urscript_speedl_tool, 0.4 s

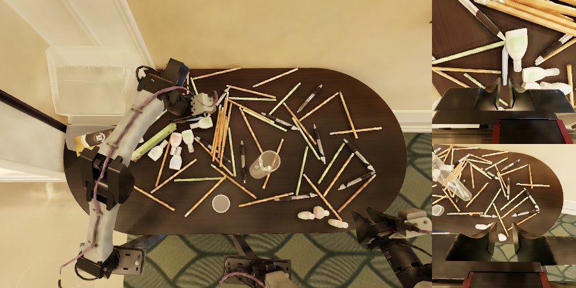R 386 653 -22, -18 44 88, 98 1 19, 37. L -113 796 293, 34 94 4, 10 0 -100, 21. Camera 822, 0 97 24, 100 0 0

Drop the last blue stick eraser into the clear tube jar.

speedl(in_tool([0.000, 0.000, 0.000, 0.00, 0.00, 0.00]), a=5) # right
rq_move(146) # right
speedl(in_tool([-0.003, 0.002, 0.010, -0.02, -0.02, 0.00]), a=5) # left
rq_move(192) # left
